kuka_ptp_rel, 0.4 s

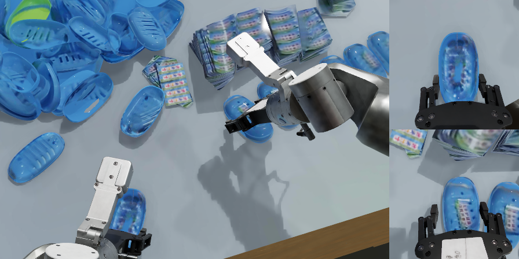R joints 45 42 -62 -93 89 51 -36, 510 -154 22, 47 18 -87, 36 -93 0, 64. L joints -28 52 59 -125 -94 48 53, 355 116 36, 44 -23 -87, -47 -89 -1, 59. Camera 119 64 816, 44 -13 -89, -28 -96 0

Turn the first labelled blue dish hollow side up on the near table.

R: PTP_REL {A1 0.20, A2 0.34, A3 -0.81, A4 0.57, A5 -0.71, A6 -0.71, A7 1.28}
R: GRIP(63.9)
L: PTP_REL {A1 -0.51, A2 0.17, A3 1.57, A4 0.55, A5 0.97, A6 -1.21, A7 -0.95}
L: GRIP(18.1)
